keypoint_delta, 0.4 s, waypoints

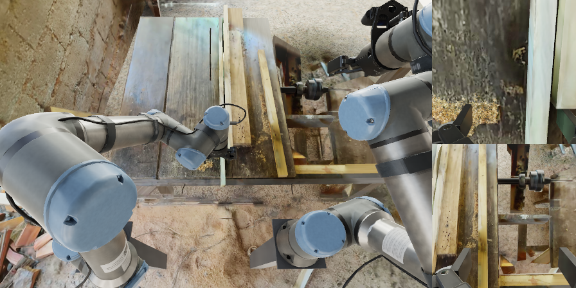R 352 495 480, 1 87 49, 100 -1 0, 87. L 9 907 408, 1 100 0, 100 -1 1, 88. Camera 919, 1 88 47, 100 -1 0

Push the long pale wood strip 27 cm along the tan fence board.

L499500529501499500501499500
